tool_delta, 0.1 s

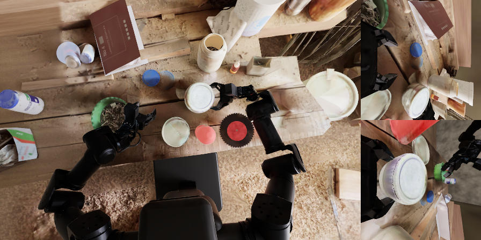R 108 914 175, -87 49 -5, -5 1 100, 98. L -194 835 117, 29 66 69, 93 -1 -37, 80. Camera 940, -4 100 7, 100 4 0

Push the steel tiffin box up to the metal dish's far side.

R511500519501501500499 L501462490502505500501
